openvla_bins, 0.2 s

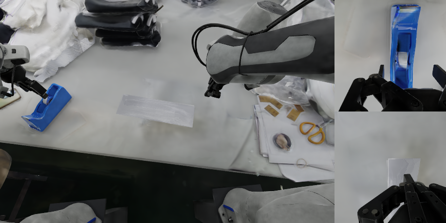R 164 -70 637, -18 45 88, -16 87 -47, 1. L -541 -73 656, -4 47 88, -93 -34 14, 87. Camera 695, 4 -47 -88

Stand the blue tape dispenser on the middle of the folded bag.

128 128 128 128 128 128 2 128 137 141 128 129 130 254
